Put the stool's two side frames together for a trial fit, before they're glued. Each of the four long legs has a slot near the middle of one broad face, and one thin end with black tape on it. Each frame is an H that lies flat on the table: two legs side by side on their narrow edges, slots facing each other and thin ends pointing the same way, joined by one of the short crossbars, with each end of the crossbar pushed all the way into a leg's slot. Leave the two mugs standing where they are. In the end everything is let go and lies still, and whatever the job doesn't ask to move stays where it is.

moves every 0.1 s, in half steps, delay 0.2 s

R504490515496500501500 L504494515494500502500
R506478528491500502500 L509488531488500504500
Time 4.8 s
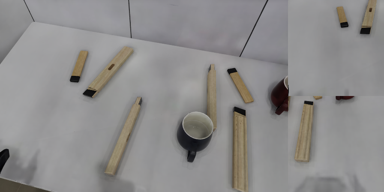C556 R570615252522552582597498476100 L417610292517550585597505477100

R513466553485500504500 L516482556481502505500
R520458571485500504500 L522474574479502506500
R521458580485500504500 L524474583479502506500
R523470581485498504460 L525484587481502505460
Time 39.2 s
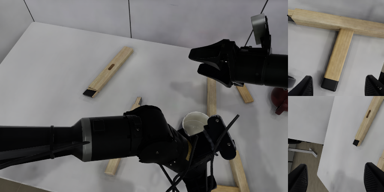C556 R523595332420537547548586516056 L529625284553584497520484403050

R506542439513478477500 L461474512496480501500
R504532434513476477500 L464476513497480502500
R506530427514476476500 L460478513497480502500
R506528432512478480500 L463480511497482502500
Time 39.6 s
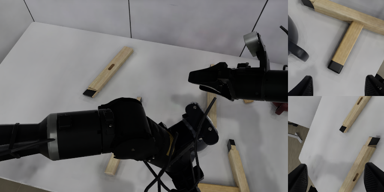C556 R524603324420544540557576530056 L520619286552585502535481408050

R506534427513476477500 L457480513498480501500
R508538423515476473500 L451480515500476503500
R508532435511480479500 L460486513501480502500
R510536434512476476500 L455486514501480502500
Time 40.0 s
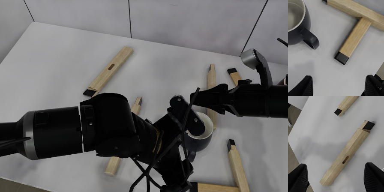C556 R525607315421551535562567541056 L514616288550586507545481413050

R513542432515474473500 L450488514501478502500
R515550425517468469500 L440488514502474503500
R518554425515466468500 L435492517502470503500
R520554431515464468500 L435498515504470505500
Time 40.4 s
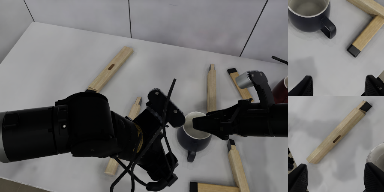C556 R527613305425559530565554554056 L506614290547587513556482419050

R523554434515464468500 L436504512504472505500
R523552439515462468500 L439514509506472505500
R524552443515462471500 L438520508508472507500
R524550449515462471500 L441530503508472507500
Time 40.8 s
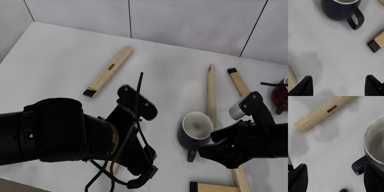C556 R531622295433571522560535572056 L493614293541588524571486431050

R526548452514460472500 L444538500509474508500
R528546458514460472500 L448550492507474509500
R528544461514460472500 L452556487507474509500
R529542465513460475500 L457560480506472508500
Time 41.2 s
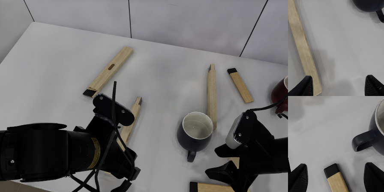C556 R535629288440578515550522584056 L485619293533589533581491442050

R527538469512464476500 L463558478506474505500
R520530477509472483500 L474544482505480504500
R517526479508476484500 L479538483505484504500
R514520482506478488500 L483532485505488504500
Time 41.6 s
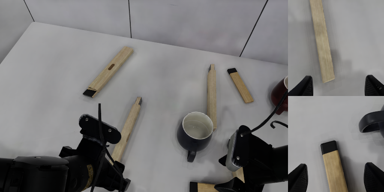C556 R539634284448585509533511594056 L477629290524589540589496455050

R514518482504480489500 L483532485505490504500
R511516484504482492500 L486530488504490505500
R509516485504486492500 L487526490504492505500
R507514487502490493500 L491520492504496505500
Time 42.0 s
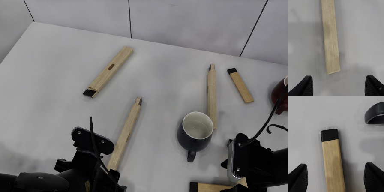C556 R541637283453588507523505597056 L475633288521588543592497462050

R506514488501490494500 L491518492504496505500
R507512489501490494500 L491518492504496505500
R507512487501488494500 L489518493504496505500
R506512488501490494500 L489518493504496505500
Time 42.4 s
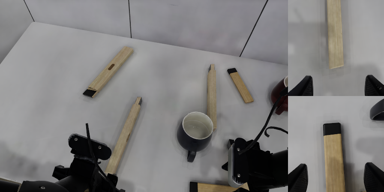C556 R542638282456589506518503598056 L473636286519587545594497466050

R504512489500492497500 L494514495
R503510490 L496510498
R500508490 L497506500
R500508490 L497506500
